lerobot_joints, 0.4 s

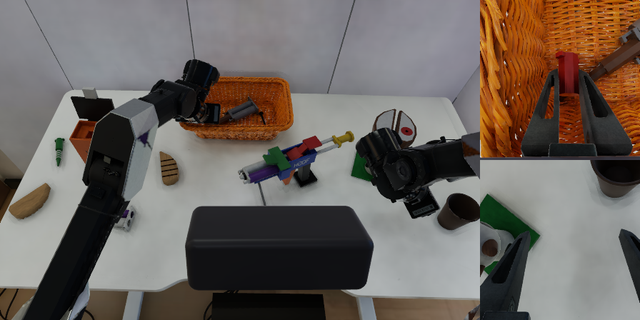R joints 18 112 -51 19 -45 90, 321 -354 104, 34 -64 -69, -94 -29 -19, 77. L joints -22 158 -136 32 11 -15, 574 128 57, 60 -4 -80, -7 -100 -1, 18. Camera -39 20 694, 59 1 -80, 1 -100 0
{"right_j1.pos": 18.0, "right_j2.pos": 112.5, "right_j3.pos": -51.4, "right_j4.pos": 19.0, "right_j5.pos": -44.6, "right_j6.pos": 90.3, "right_grip.pos": 80, "left_j1.pos": -22.5, "left_j2.pos": 157.8, "left_j3.pos": -135.6, "left_j4.pos": 32.0, "left_j5.pos": 10.7, "left_j6.pos": -15.0, "left_grip.pos": 19}

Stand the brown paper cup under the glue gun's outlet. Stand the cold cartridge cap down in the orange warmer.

{"right_j1.pos": 16.0, "right_j2.pos": 119.8, "right_j3.pos": -51.7, "right_j4.pos": 28.3, "right_j5.pos": -53.1, "right_j6.pos": 96.5, "right_grip.pos": 87, "left_j1.pos": -22.5, "left_j2.pos": 157.4, "left_j3.pos": -134.5, "left_j4.pos": 30.9, "left_j5.pos": 10.9, "left_j6.pos": -14.9, "left_grip.pos": 31}
